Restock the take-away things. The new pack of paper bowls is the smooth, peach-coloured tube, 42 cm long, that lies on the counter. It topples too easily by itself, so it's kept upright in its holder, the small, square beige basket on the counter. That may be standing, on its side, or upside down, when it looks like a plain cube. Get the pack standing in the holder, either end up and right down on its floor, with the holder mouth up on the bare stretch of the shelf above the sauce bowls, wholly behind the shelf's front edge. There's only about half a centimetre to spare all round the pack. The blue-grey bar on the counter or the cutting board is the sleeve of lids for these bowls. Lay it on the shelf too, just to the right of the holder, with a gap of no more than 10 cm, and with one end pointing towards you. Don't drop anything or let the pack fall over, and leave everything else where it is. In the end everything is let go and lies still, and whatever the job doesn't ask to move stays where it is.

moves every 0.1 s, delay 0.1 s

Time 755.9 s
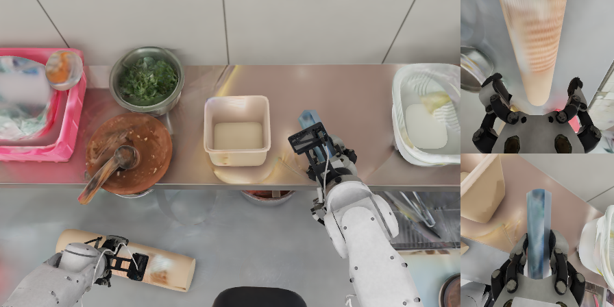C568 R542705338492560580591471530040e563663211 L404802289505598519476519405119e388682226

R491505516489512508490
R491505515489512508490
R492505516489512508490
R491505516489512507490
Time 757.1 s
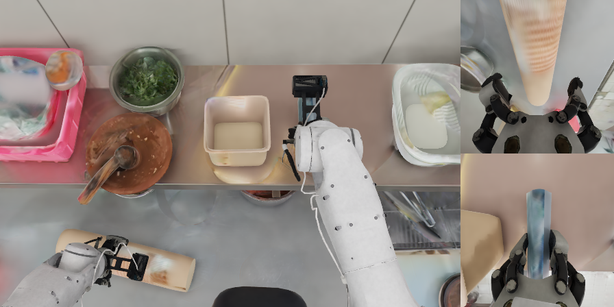C568 R537713351502582557600499498040e555669240 L404802289505598519476519405119e388682226

R499506500
R499505500
R499505499
R499504499499500501490
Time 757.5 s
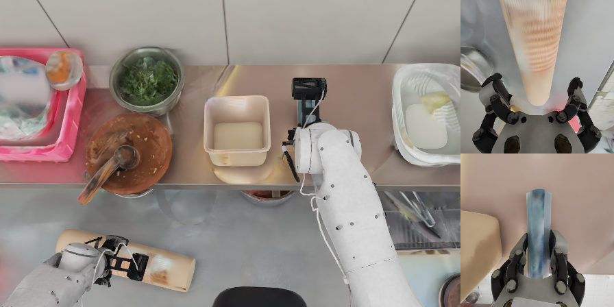C568 R537715351502582557600499498040e556669240 L404802289505598519476519405119e388682226

R499502499
hold
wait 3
R499501500
R499503500
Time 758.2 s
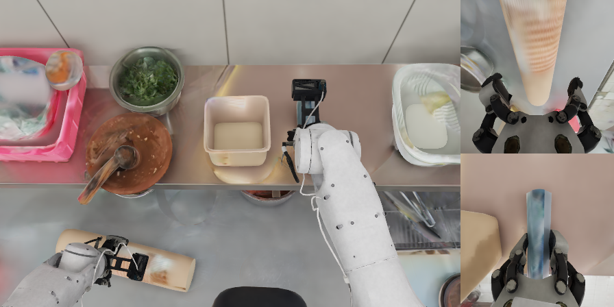C568 R537716351501583556600500497040e557669240 L404802289505598519476519405119e388682226

R500505500
R500506500
R500506500
R500506499
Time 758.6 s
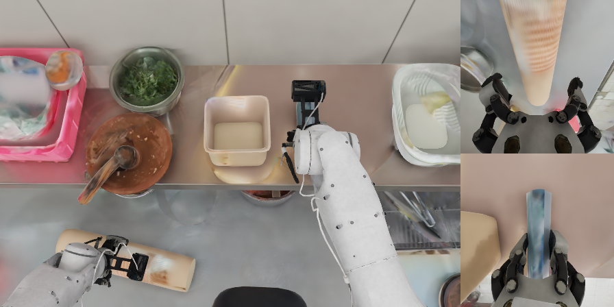C568 R537718351501582557600500497040e557669240 L404802289505598519476519405119e388682226

R500506499
R500507499
R500500500
R500500500500500500490
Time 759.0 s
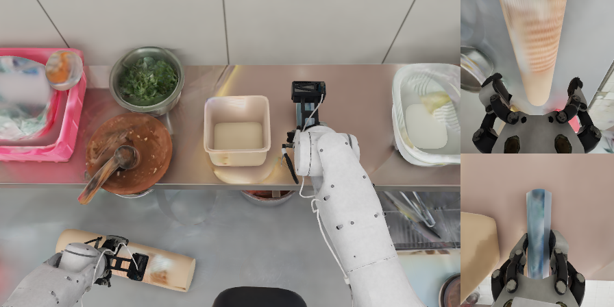C568 R537718351501582557600501497040e557669240 L404802289505598519476519405119e388682226

hold
hold
hold
hold
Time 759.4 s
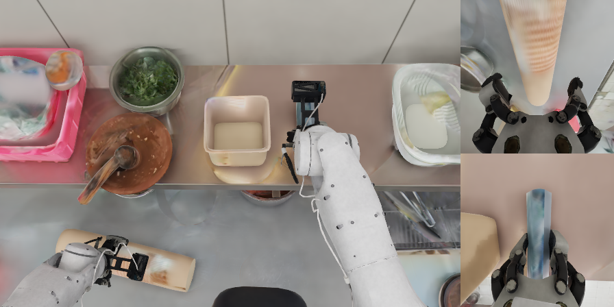C568 R537718351501582557600501497041e557669240 L404802289505598519476519405119e388682226

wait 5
R500501500500500500523
R500501500500500500523
R500500500500500500521
R500498501500500500505
hold
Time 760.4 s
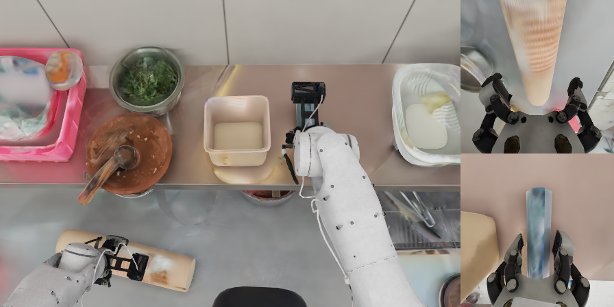C568 R537718351501582557600501497063e557669240 L404802289505598519476519405119e388682226

hold
hold
R500488497500500500509
R500476493500500500509
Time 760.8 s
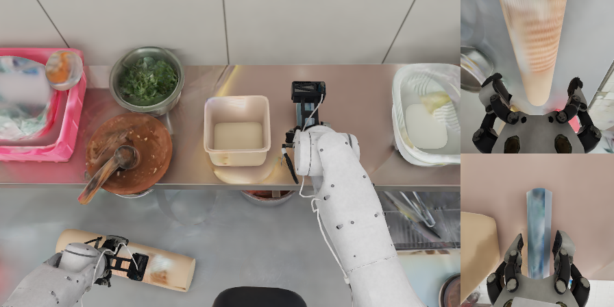C568 R537716350501583556600501497068e557668239 L404802289505598519476519405119e388682226

R502462490503499500506
R504457487504498500500
R511454485507495500500
R516453484509492499500
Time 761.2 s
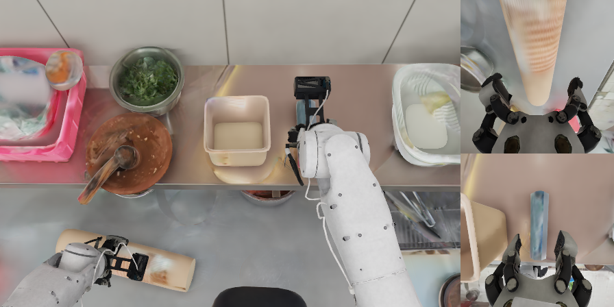C568 R539700345498579562600500504071e561666232 L404802289505598519476519405119e388682226

R521453482511490500500
R522454481513490501500e537494467
R525455481514491503500e542498467
R522455480514489504500
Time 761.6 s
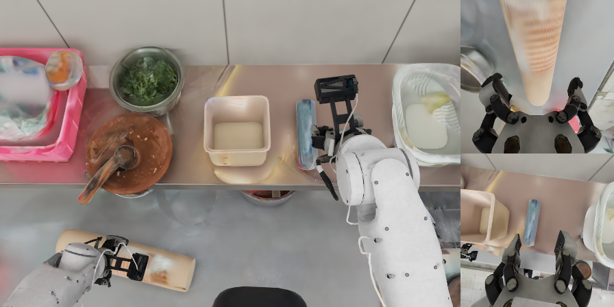C568 R547682338487566574598499518071e572664220 L404802289505598519476519405119e388682226

R524455481514490504500
R526455481514491505500
R517474488508496504500
R508491495
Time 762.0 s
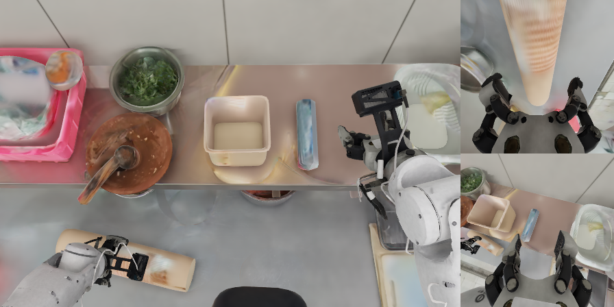C568 R555669333477554581596500527071e581665212 L404802289505598519476519405119e388682226

hold
hold
hold
L497514504500498500500
L495528508
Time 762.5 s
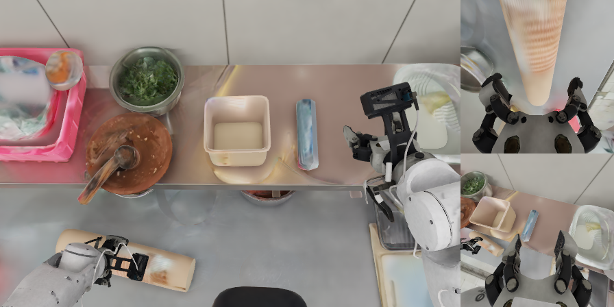C568 R555669333477554581596500527071e582666211 L404806291504598519477520405119e386684228

L497523505
L499520504
L500521506
L501522504
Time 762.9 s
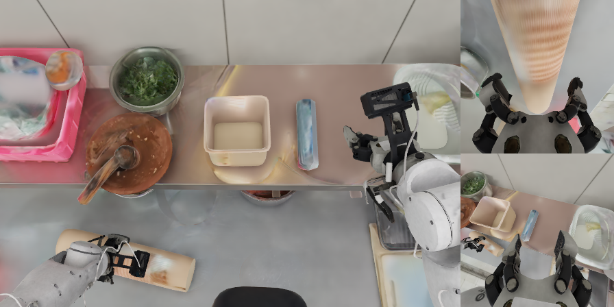C568 R555669333477554581596500527071e582666211 L403813293504598519477520405119e383690232

L501513502
L501510502
L501510503
L501511502
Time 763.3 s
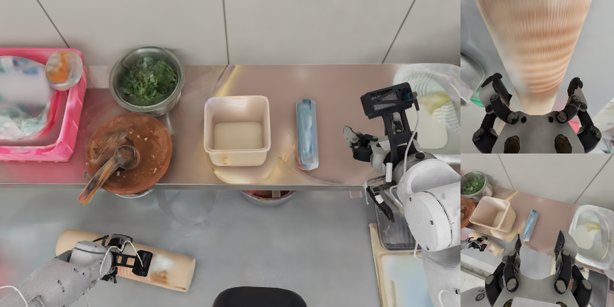C568 R555669333477554581596500527071e582666211 L404819294504598519477519405119e381695236

L500509502
L500507501
L500506502
L500506502
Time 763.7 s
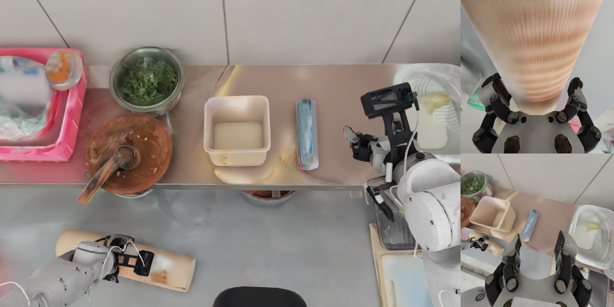C568 R555669333477554581596500527071e583666211 L404821294505598519477519405119e380697237

L500505502
L500505501
L500504501
L500502501500499500460
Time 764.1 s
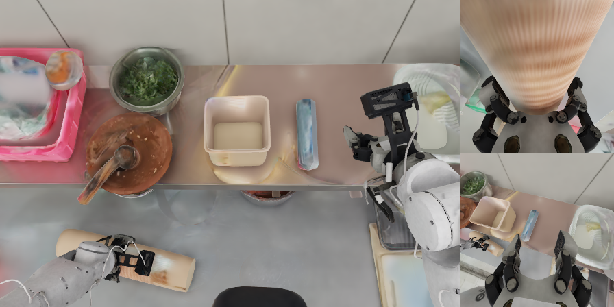C568 R555669333477554581596500527071e583666211 L404823294505598519477519404119e380699238

L500500501500499500460
L500501499500500500460
L500501499500500500460
L500501499500500500460
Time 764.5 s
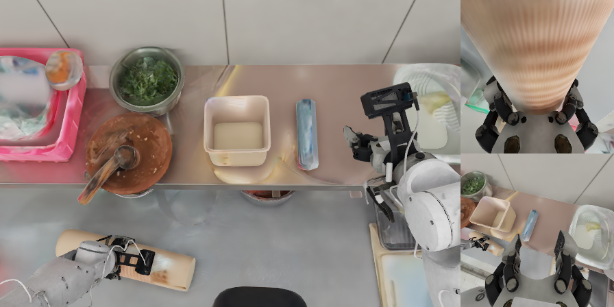C568 R555669333477554581596500527071e583666211 L404823295504598519478520404107e379699238

L500501499500500500460
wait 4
L500488500
L500475500
L500478503
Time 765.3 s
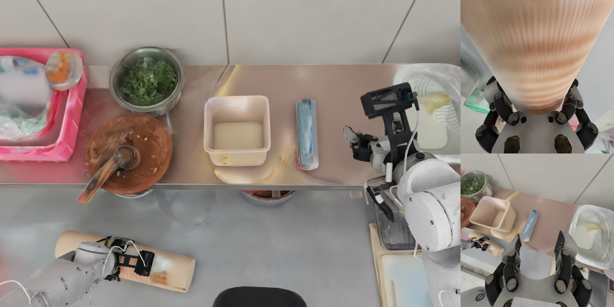C568 R555669333477554581596500527071e583666211 L404819294504598518478519404107e380697237

L500489505
L501497502
L501498502
L500498503
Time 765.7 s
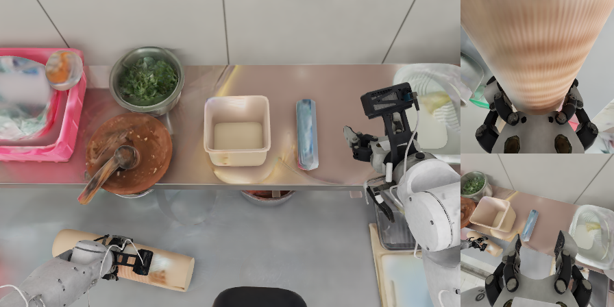C568 R555669333477554581596500527071e583666211 L404818294504598519478519404107e381695235

L500498503
L500498503
L500498502
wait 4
L505480501501499501490
L510460502502498501490
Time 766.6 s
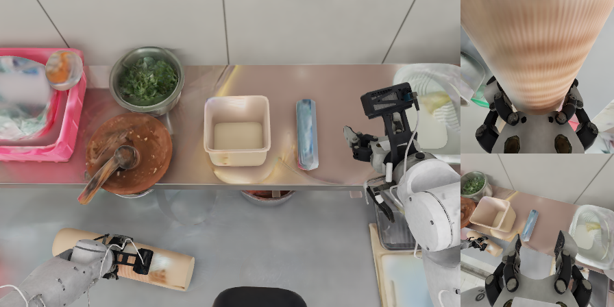C568 R555669333477554581596500527071e583666211 L404815294504598519479519404107e382692234

L519449504504497501490
L525448505505496502490
L529448505506497503490
L530448505506497503490e518477477
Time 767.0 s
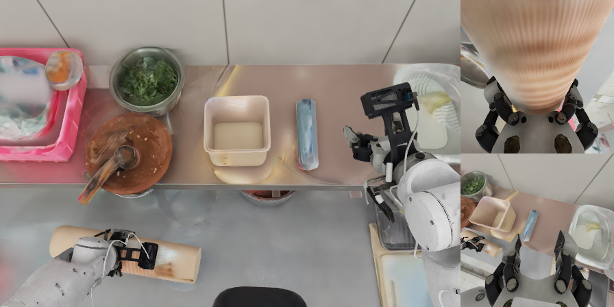C568 R555669333477554581596500527071e583666211 L414794296501597525485525404107e389681226

L530449505506496502490e518480476
L530448506507496502490
L529448505506496502490
L528448504506496501490
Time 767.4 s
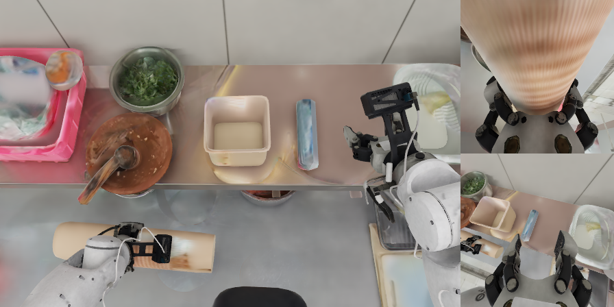C568 R555669333477554581596500527071e583666211 L426774297498595531492531405107e398672217

L528448504507496500490
L528447503507495499490
L527447503507494496490e517494472
L527447503508493495490e513498472
